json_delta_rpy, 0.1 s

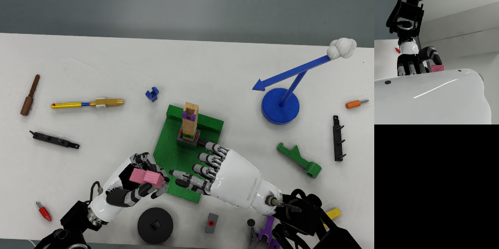R 303 36 293, -12 97 -23, 19 25 95, 35, tips -42 127 185, -42 179 195, -48 131 147, -67 136 137, -87 143 129. L 301 77 290, -4 -51 86, 95 -29 -12, 19, tips 18 113 196, 17 169 199, 28 130 154, 49 134 148, 71 139 144. Camera 195 9 956, 30 2 -96, 6 -100 0

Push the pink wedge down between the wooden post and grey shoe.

{"right": {"position": {"x": -1.3, "y": 5.4, "z": -1.1}, "rotation": {"roll": -0.2, "pitch": -0.4, "yaw": -0.1}, "grip": 0.44}, "left": {"grip": 0.00}}
